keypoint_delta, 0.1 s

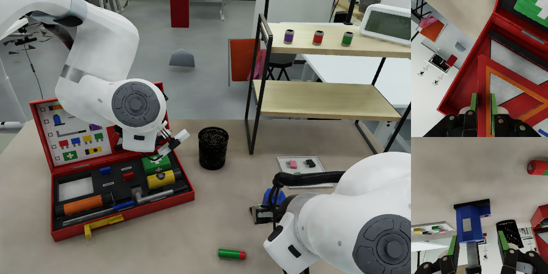R 166 506 402, -11 71 69, -99 -5 -11, 62. L -145 416 644, -13 56 82, -74 50 -46, 18. Camera 582, 2 61 79, 100 -3 0

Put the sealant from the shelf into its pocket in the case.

R512497502491498503500500498 L501515495515484514490501496
